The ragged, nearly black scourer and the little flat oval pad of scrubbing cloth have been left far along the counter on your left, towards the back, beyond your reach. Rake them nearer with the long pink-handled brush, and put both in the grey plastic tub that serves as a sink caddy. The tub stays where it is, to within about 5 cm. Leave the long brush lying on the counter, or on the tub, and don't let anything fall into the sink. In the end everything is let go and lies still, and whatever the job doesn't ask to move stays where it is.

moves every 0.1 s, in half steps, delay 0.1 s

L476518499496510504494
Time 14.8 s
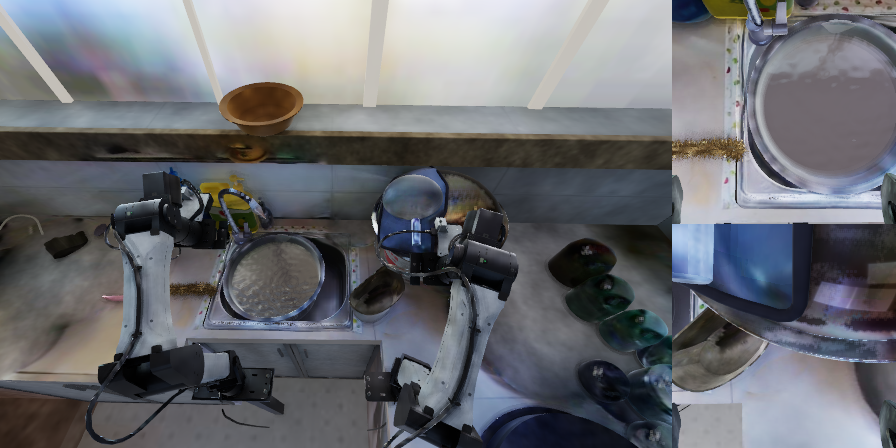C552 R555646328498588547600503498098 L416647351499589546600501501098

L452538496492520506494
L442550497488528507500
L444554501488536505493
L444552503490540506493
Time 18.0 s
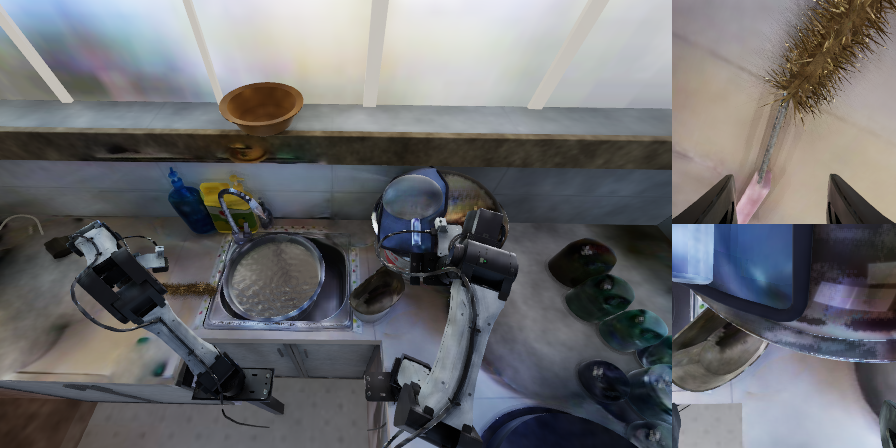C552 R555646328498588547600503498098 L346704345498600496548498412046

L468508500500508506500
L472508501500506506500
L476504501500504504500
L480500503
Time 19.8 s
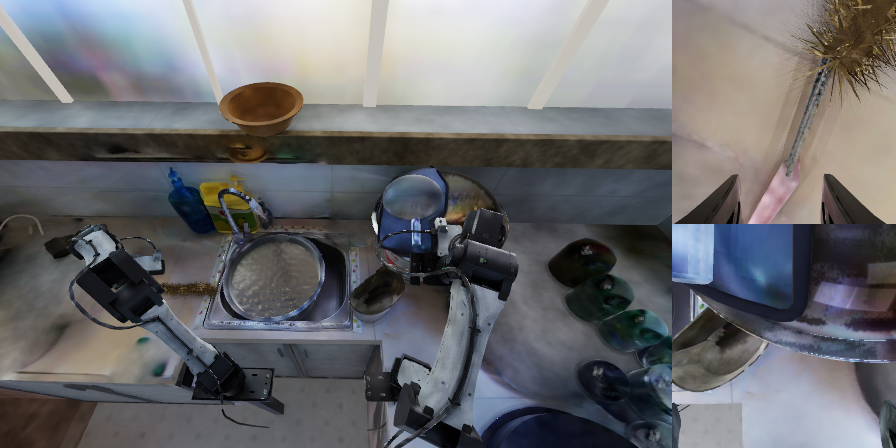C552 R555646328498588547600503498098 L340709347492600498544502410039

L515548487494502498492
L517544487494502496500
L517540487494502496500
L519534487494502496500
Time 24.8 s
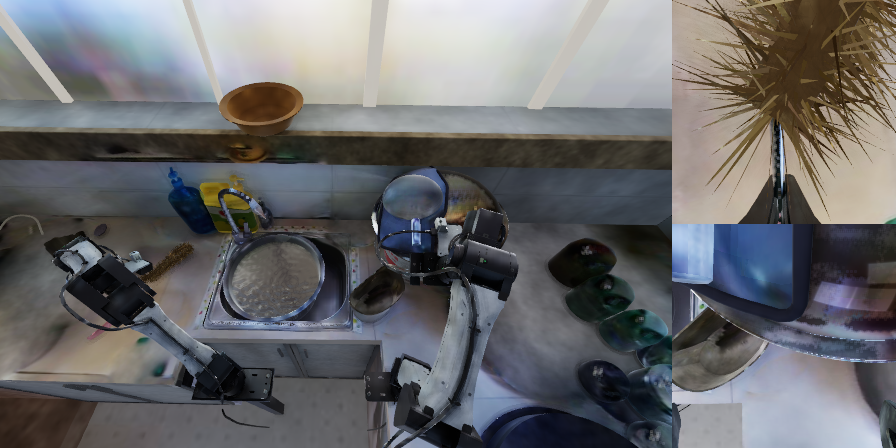C552 R555646328498588547600503498098 L336713338501600493594497466004

L484474509510436504500
L484474509510438506500
L482474509512438507500
L482474507512436507500
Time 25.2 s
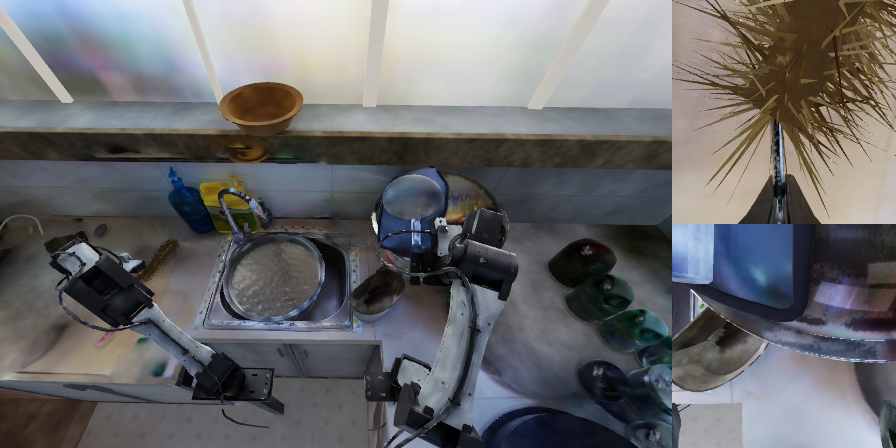C552 R555646328498588547600503498098 L335713336502600493600498494004

L480474507512436505500
L482474507510436504500
L480474509510438506500
L482474509510438506500
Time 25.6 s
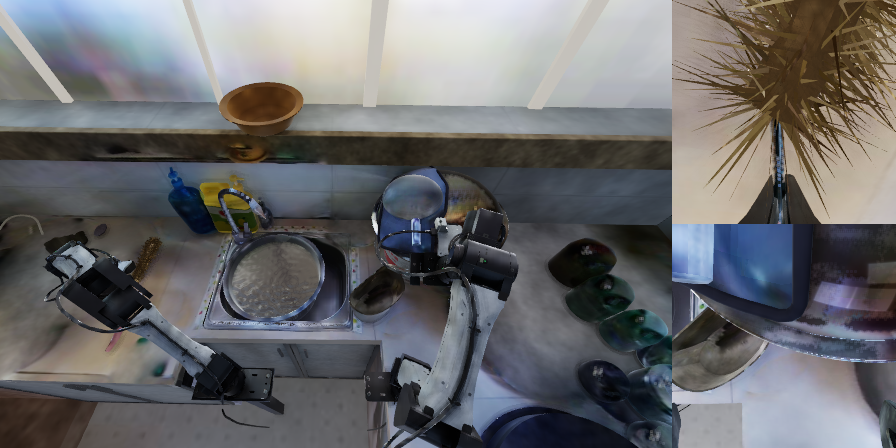C552 R555646328498588547600503498098 L333713335502600494598499520004

L482476509510438506500
L479480511510436506500
L477490513510436506500
L475498517510436506500
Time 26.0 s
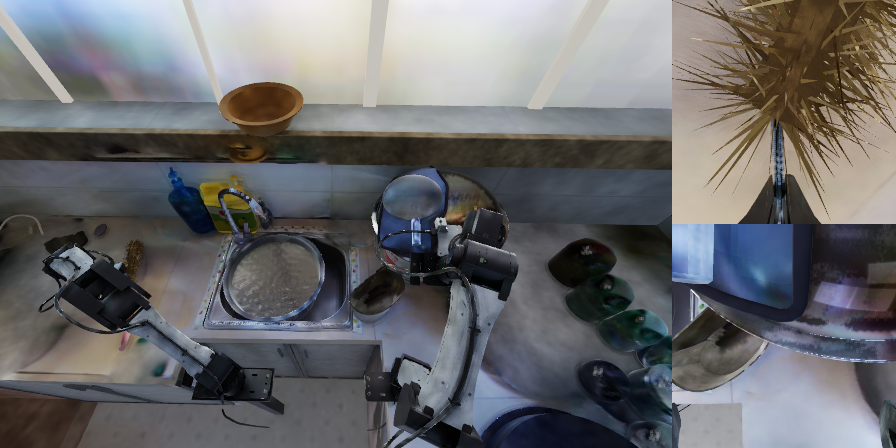C552 R555646328498588547600503498098 L332714334503600494587500549004

L475502519510440506500
L473500521510446506500
L475494521510452508500
L477496515508464508500
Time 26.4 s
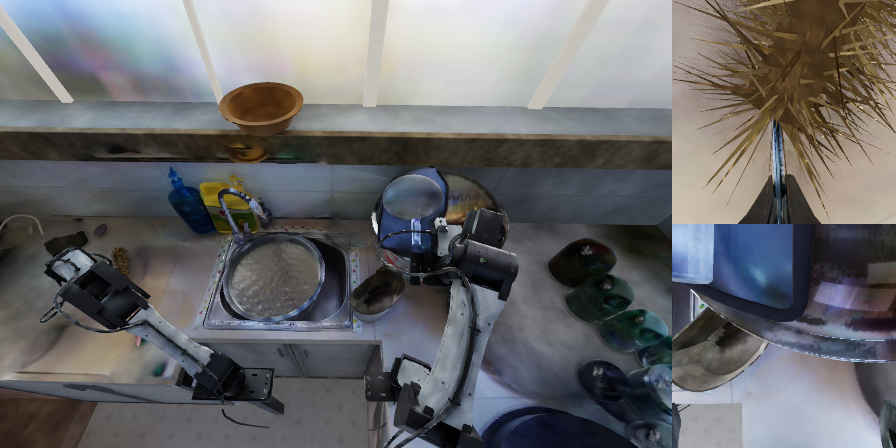C552 R555646328498588547600503498098 L331718335504600495572500570004

L483498511506472506500
L488500507504480504500
L492504506504482502500
L492506506504484502500
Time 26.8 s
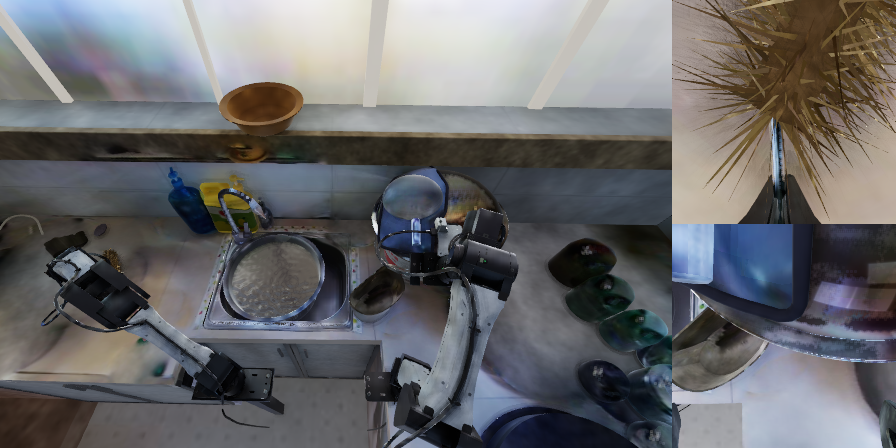C552 R555646328498588547600503498098 L329719335502600497564501577004

L494506506504486502500
L496506506504488500500
L498506508504490500500
L498506508504492500500
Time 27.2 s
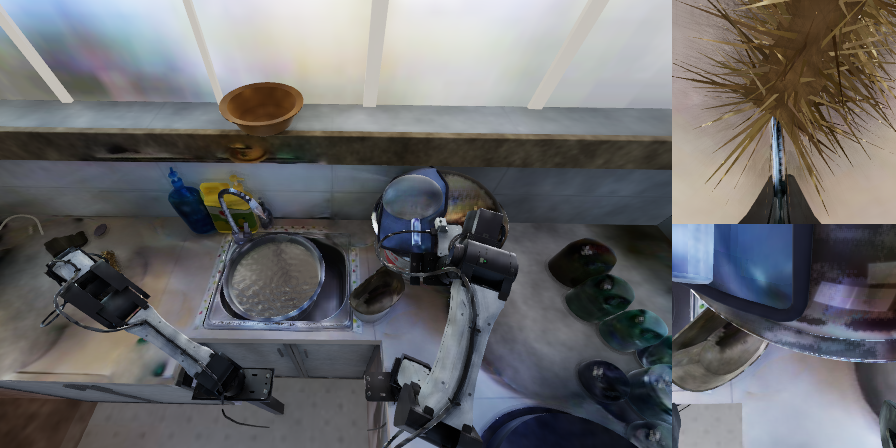C552 R555646328498588547600503498098 L329719335501600496562502579004

L498506508504492500531
L498506508504492500531
L502502504504494498517
hold
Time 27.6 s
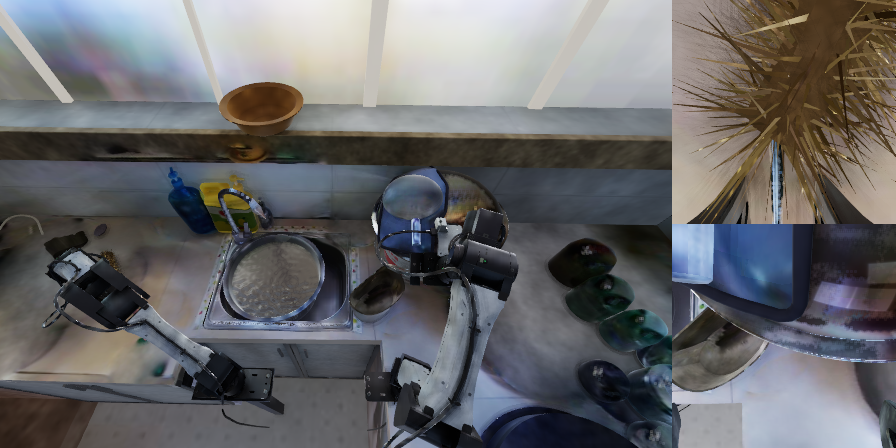C552 R555646328498588547600503498098 L328720336501600498559501581033

hold
L500496498
L500496498
L500496498
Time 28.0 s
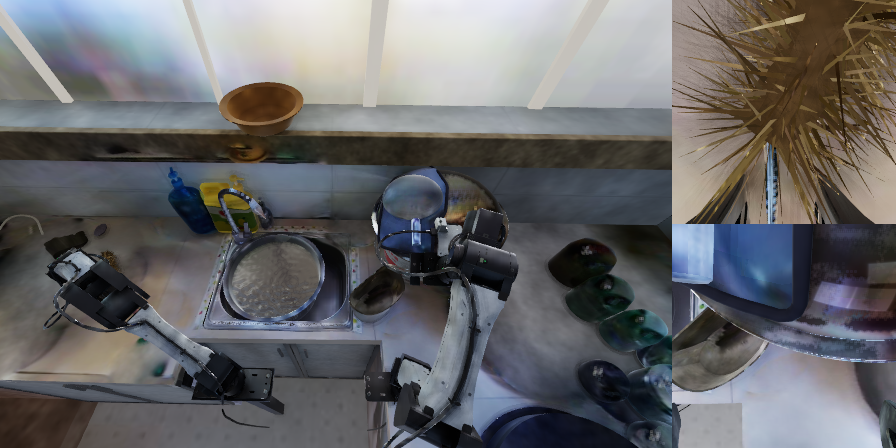C552 R555646328498588547600503498098 L328721336501600499558500581034

L500494498
L500494498
L500494498
L500494498
L500494498
L500494498
L500494500
L500494500
L498494500
L498494500
L498494500
L504466494507502512510
L511436488517504525510
L519428479524506533507
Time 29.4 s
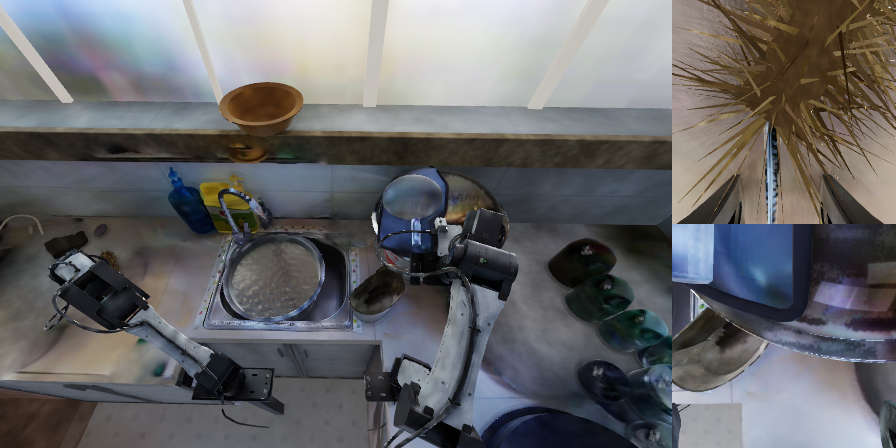C552 R555646328498588547600503498098 L329721336501600499558500581039

L521430477530510537500
L534450470532512534500
L542472468531514528500
L546482468531514526500
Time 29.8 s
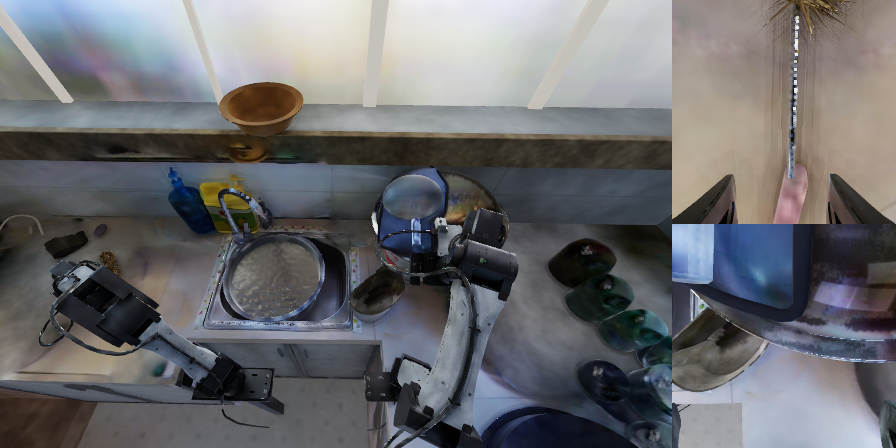C552 R555646328498588547600503498098 L334711329478596516560501580045

L543480472533516528500
L543476474533518530505
L541474476533518530505
L543476478533520530500
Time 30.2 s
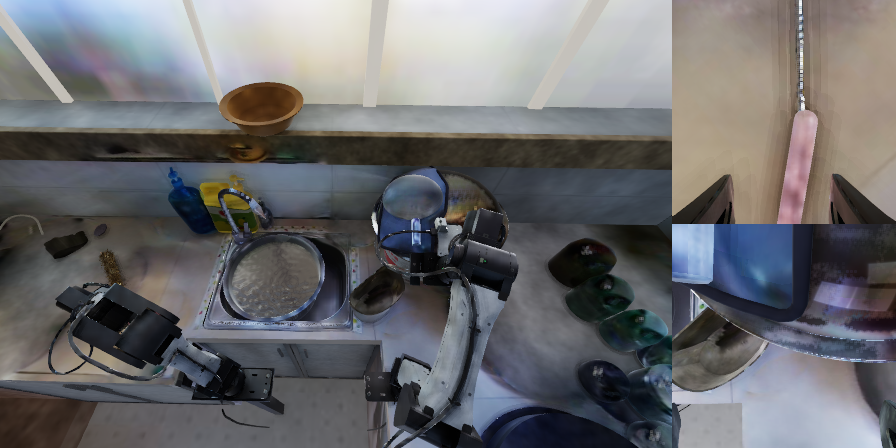C552 R555646328498588547600503498098 L341710321463587531564500577049

L543478478535520530500
L530482493525518519500
L528482497523518517500
L522478499523516521500
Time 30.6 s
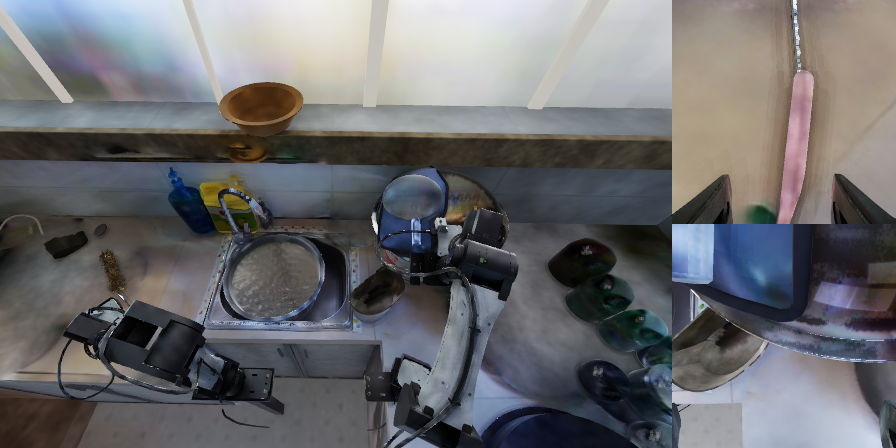C552 R555646328498588547600503498098 L348709314453576545567499574050

L524478493523514521500
L518480503517514515500
L514482507515514513505
L512482505515512513505
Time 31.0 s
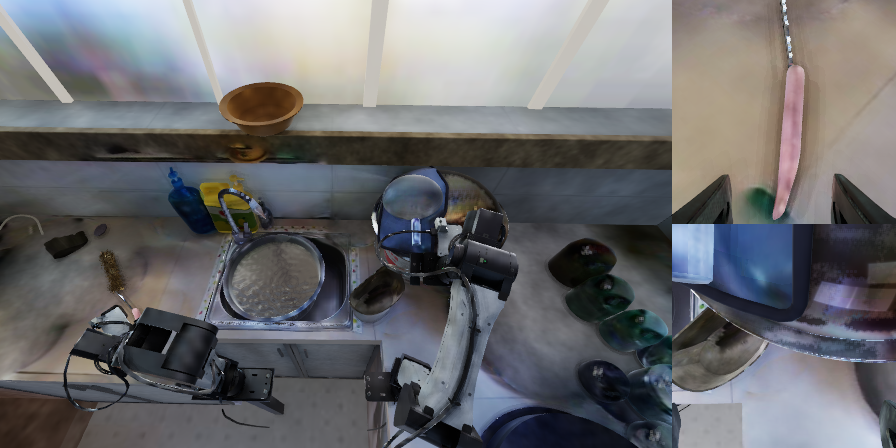C552 R555646328498588547600503498098 L351707311448567552570499572051

L512482503515512513500
L510482502513512513500
L510482504513512513500
L510482502513512513500
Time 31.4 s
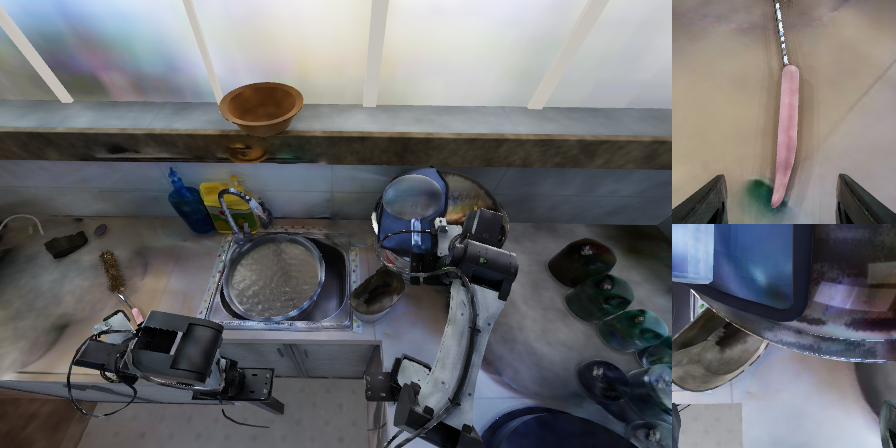C552 R555646328498588547600503498098 L353707310445561557571499570054

L508482504513510513500
L504484508510510508500
L501486512508508506500
L500486510506508504500
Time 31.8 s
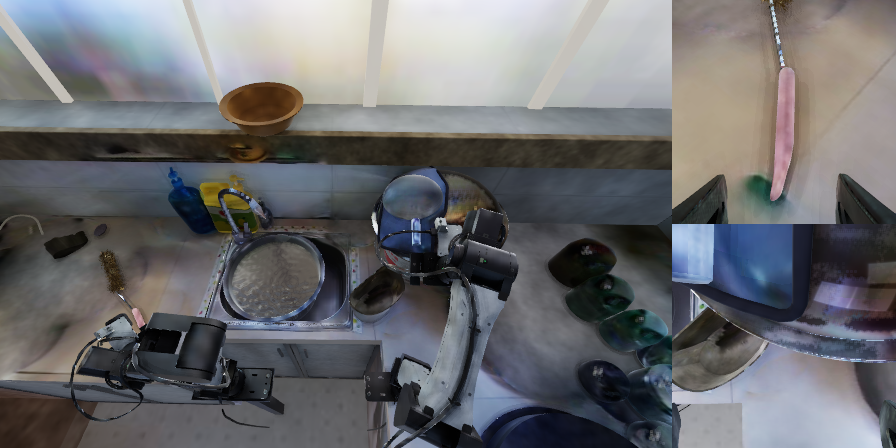C552 R555646328498588547600503498098 L355706309444557560573499569054

L498488510504506504500
L496486508504506504500
L496488508504504502500
L494488506
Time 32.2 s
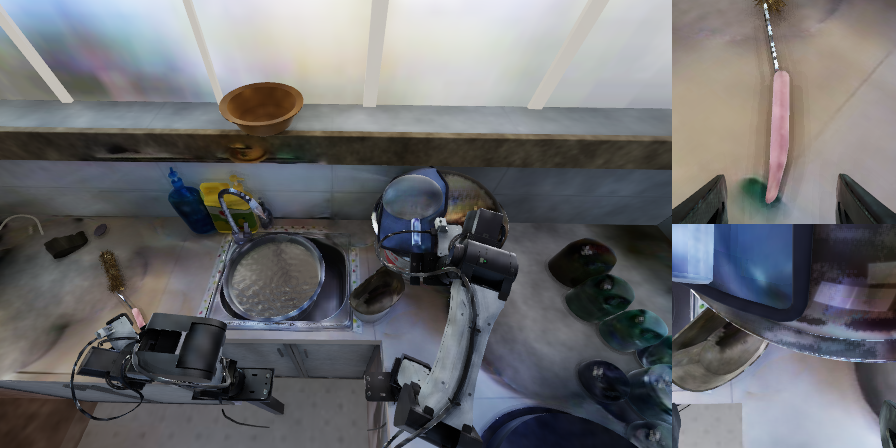C552 R555646328498588547600503498098 L355706309445556562574498567054

L494490504
L492492502
L492492502
L492492500
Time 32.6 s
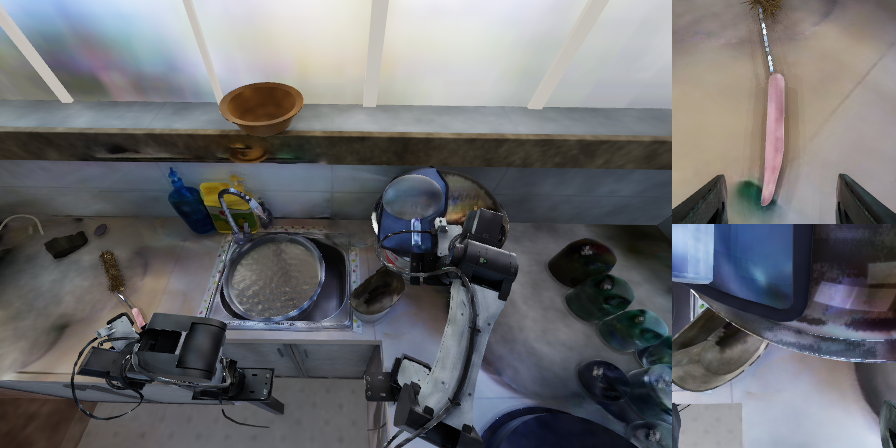C552 R555646328498588547600503498098 L356706310446555563575498566054

L494494500
L496498500
hold
hold
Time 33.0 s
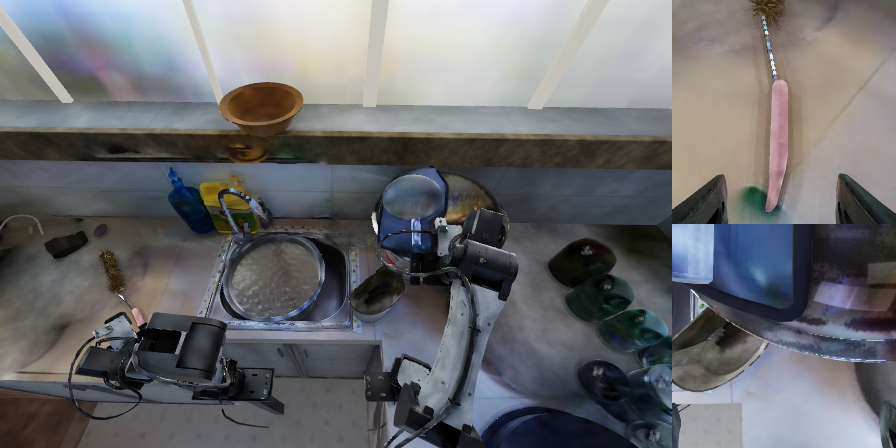C552 R555646328498588547600503498098 L355704310445554563575498566054

hold
L485522513500502500493
L473542527500504500493
L483546521498504494500
L489548521498502490492
L481540521498500496492
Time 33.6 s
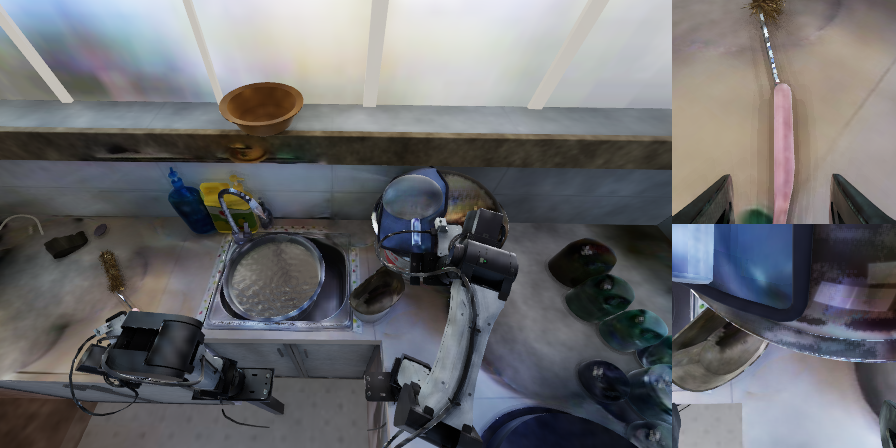C552 R555646328498588547600503498098 L351709313446553565577500564046

L481544523
L493536512498498492500
L496532508498498494500
L494528508
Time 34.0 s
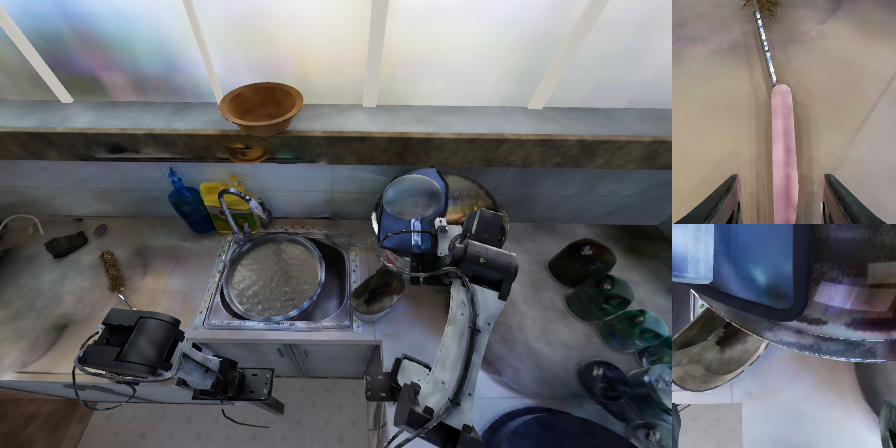C552 R555646328498588547600503498098 L348713316447553566578499563041

L496532508498498496500
L500530506496498494500
L500528504496496494494
L500526506498496496494
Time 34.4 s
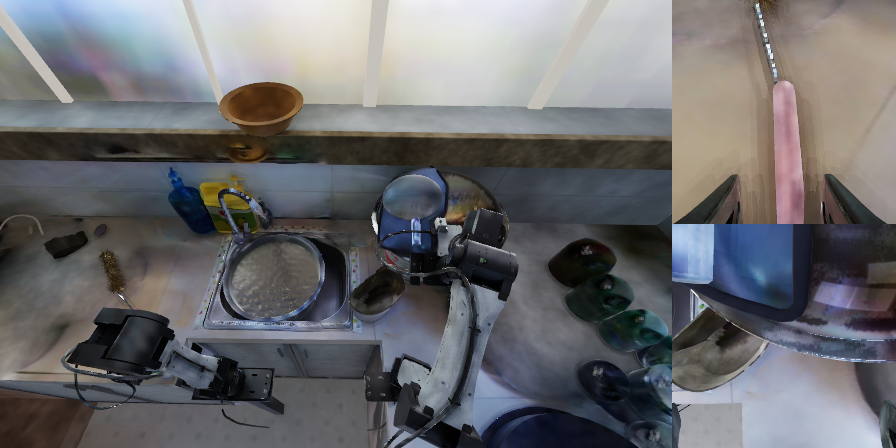C552 R555646328498588547600503498098 L347716317447553567578500562039

L500528504498496496500
L504532504498496494500
L504526502496496494500
L506520502496496492500
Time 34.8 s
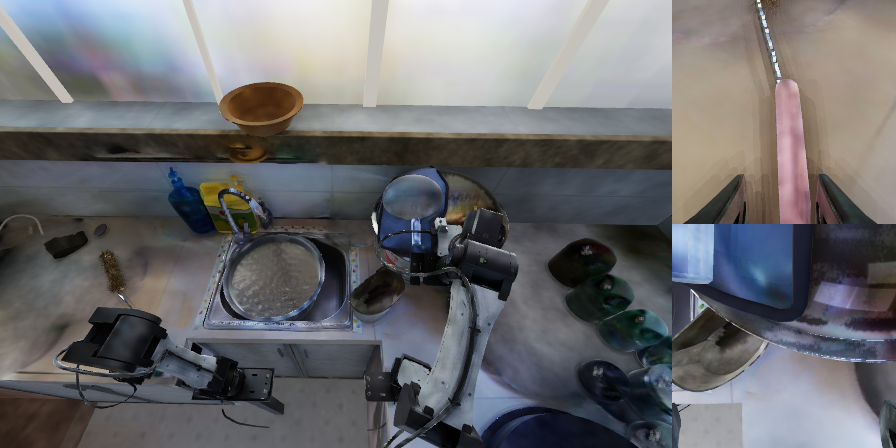C552 R555646328498588547600503498098 L346719317447552567578500562035

L506516500496496494500
L506514500498498494500
L506514500498498494500
L506514500498498494464
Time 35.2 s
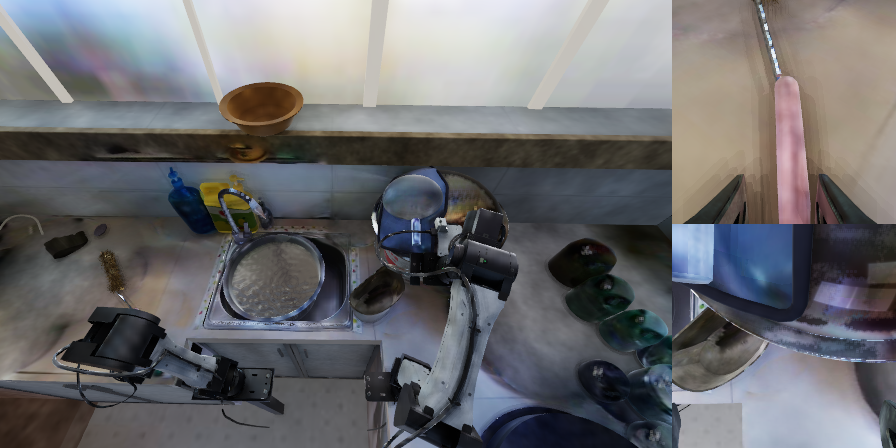C552 R555646328498588547600503498098 L345719318447552566578500563035

L506514500498498494464
L504510498498498496486
L504510498498498496486
L504510498498498496486
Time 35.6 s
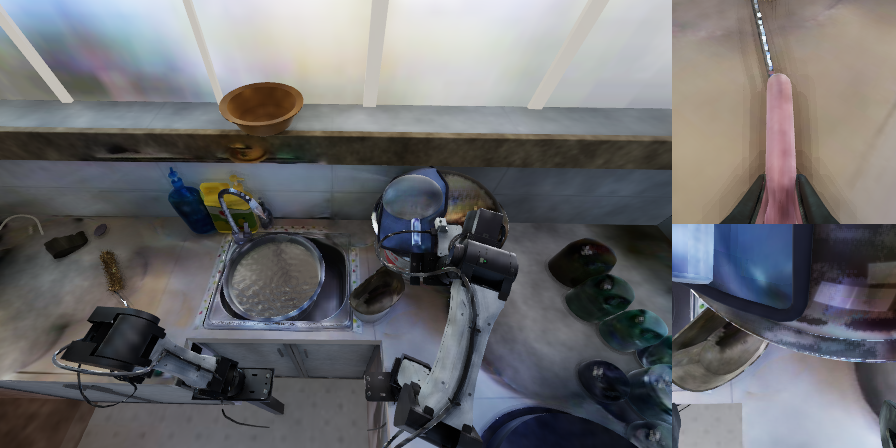C552 R555646328498588547600503498098 L346720318447553566578500563014

L504510498
L506510498
L506508498
L506508498
L506508498
L506508498
L506508498
L506508498
L506508498
L506508498
L506508498
L506508498
L506508498
L506484498502500500490
L504462498506500504490
L502424498508500506490
L500390500508500508490
